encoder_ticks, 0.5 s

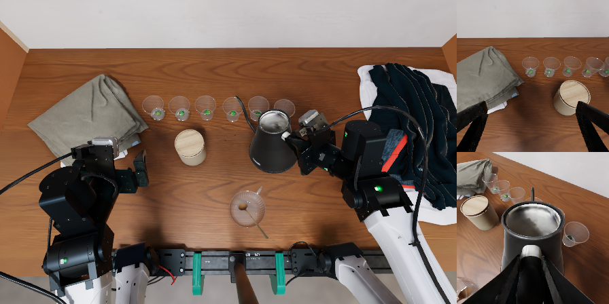R joints 8 59 43 -23 -26 -16, 298 -131 210, 64 53 -56, 62 -79 -5, 23. L joints 15 35 41 -38 14 8, 245 271 248, 87 -1 -50, -2 -100 0, 95. Camera 60 32 786, 33 -1 -94, 0 -100 0
2141,2716,2540,1788,1752,1871,23,2215,2443,2516,1621,2203,2135,95

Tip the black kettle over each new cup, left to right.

2229,2901,2909,1502,1850,1850,0,2215,2443,2516,1621,2203,2135,96
